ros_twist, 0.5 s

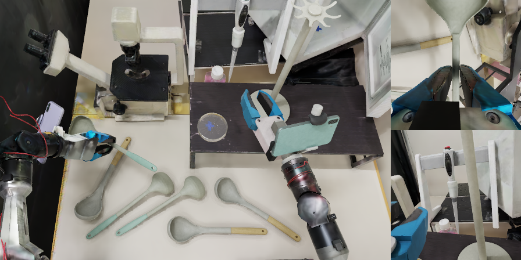R 411 -181 371, 97 21 -9, 20 -97 -16, 31. L 373 216 173, 41 -35 -84, 76 -37 53, 11. Camera -2 3 1046, 43 -5 -90, -4 -100 3

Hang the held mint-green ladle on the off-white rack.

right_twist: {linear: {x: -0.015, y: 0.093, z: -0.006}, angular: {x: 0.23, y: -0.14, z: 0.11}}
right_gripper: {position: 0.030}
left_twist: {linear: {x: 0.035, y: -0.096, z: 0.051}, angular: {x: -0.52, y: 0.22, z: 0.42}}
left_gripper: {position: 0.000}
